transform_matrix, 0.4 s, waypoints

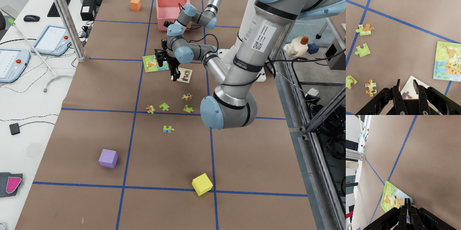R 474 -62 20, 49 31 -82, -69 -43 -58, 6. L 404 164 44, 0 0 -100, 34 -94 0, 45. Camera 397 1098 1017, 0 -57 -82, -100 -3 2
right matrix: 0.528 -0.693 0.492 0.474 -0.849 -0.430 0.306 -0.062 0.000 -0.579 -0.815 0.020; gripper: 0.006
left matrix: 0.939 0.344 0.001 0.404 0.344 -0.939 -0.002 0.164 0.000 0.002 -1.000 0.044; gripper: 0.045

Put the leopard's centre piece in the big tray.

right matrix: 0.528 -0.695 0.488 0.473 -0.850 -0.434 0.300 -0.063 0.003 -0.573 -0.820 0.017; gripper: 0.005
left matrix: 0.917 0.400 0.001 0.325 0.400 -0.917 -0.002 0.272 0.000 0.002 -1.000 0.029
